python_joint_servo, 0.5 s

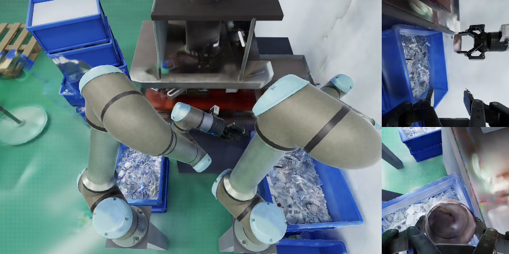R joints 43 -77 113 -119 -80 61, 459 -473 -40, 5 22 -97, 95 -30 -2, 78. L joints 40 -63 129 -209 -127 118, 352 -216 28, -5 -88 -47, -8 -47 88, 52. Camera -114 -21 837, 53 3 -85, 3 -100 -2
right.servo_j([0.753, -1.337, 1.973, -2.082, -1.392, 1.065])
right.gripper.move(0.078)
left.servo_j([0.698, -1.103, 2.244, -3.649, -2.222, 2.053])
left.gripper.move(0.052)

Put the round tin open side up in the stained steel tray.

right.servo_j([0.832, -1.025, 1.550, -2.086, -1.549, 1.441])
right.gripper.move(0.038)
left.servo_j([0.831, -1.663, 2.490, -3.139, -2.154, 2.271])
